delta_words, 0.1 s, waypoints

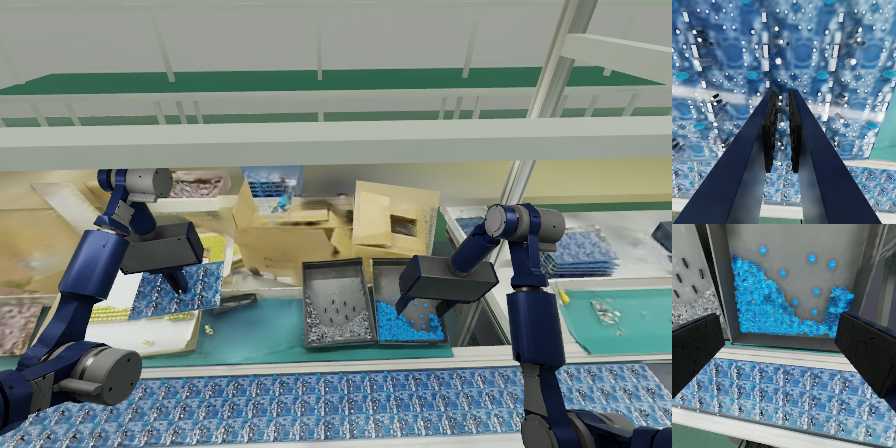R 180 565 456, -20 95 24, 98 19 6, 86. L -361 548 510, 1 99 13, 98 -4 18, 8. Base. Camera 687, 0 59 81, 100 1 0

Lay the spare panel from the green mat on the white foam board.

R right 0 tipaway 0 L left 80 away 30 tipaway 3 cw 3 tipright 1 close 5 B500500500
